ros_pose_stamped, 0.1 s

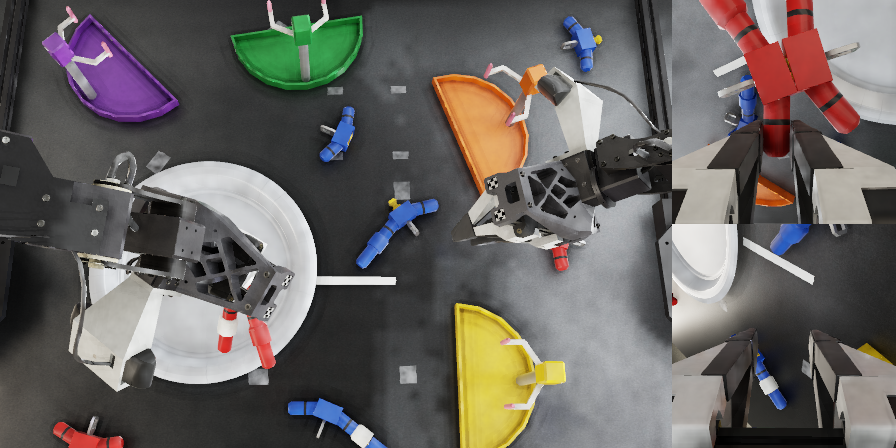R 33 -140 105, -12 71 -69, 7 -69 -72, 28. L -9 82 154, 9 -35 -93, 56 79 -24, 14. Camera -160 2 802, 28 0 -96, 0 -100 0
right_pose: {position: {x: 0.0334, y: -0.1401, z: 0.1049}, orientation: {x: -0.918, y: -0.058, z: 0.043, w: 0.391}}
right_gripper: {position: 0.0279}
left_pose: {position: {x: -0.0095, y: 0.0817, z: 0.1540}, orientation: {x: 0.283, y: 0.941, z: -0.157, w: 0.096}}
left_gripper: {position: 0.0138}

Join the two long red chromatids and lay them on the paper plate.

right_pose: {position: {x: 0.0354, y: -0.1439, z: 0.0936}, orientation: {x: -0.925, y: -0.051, z: 0.039, w: 0.375}}
right_gripper: {position: 0.0280}
left_pose: {position: {x: -0.0076, y: 0.0747, z: 0.1348}, orientation: {x: 0.334, y: 0.935, z: -0.114, w: 0.036}}
left_gripper: {position: 0.0000}
